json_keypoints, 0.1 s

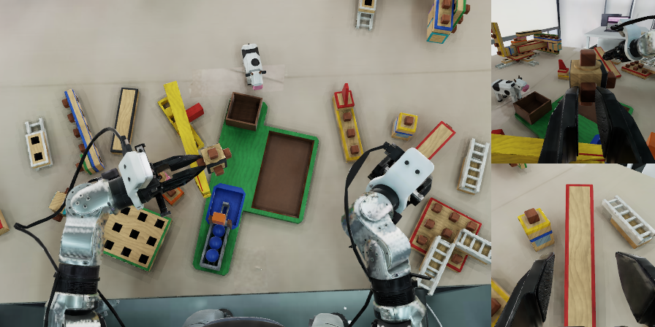R 342 -281 65, 62 -64 -46, -72 -70 0, 54. L 328 75 146, 36 -93 1, -93 -35 2, 13. Camera 78 5 928, 31 -1 -95, -2 -100 0
{"right": {"points": [268.5, -204.9, 120.7, 369.2, -255.4, 65.0, 315.8, -307.1, 65.1]}, "left": {"points": [285.2, 187.1, 144.6, 312.2, 69.0, 146.7, 343.5, 80.9, 146.0]}}

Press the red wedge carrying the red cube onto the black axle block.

{"right": {"points": [275.6, -209.4, 105.2, 376.7, -260.7, 50.6, 322.1, -312.8, 50.6]}, "left": {"points": [285.5, 187.3, 144.8, 318.8, 71.6, 146.6, 337.5, 78.7, 146.3]}}
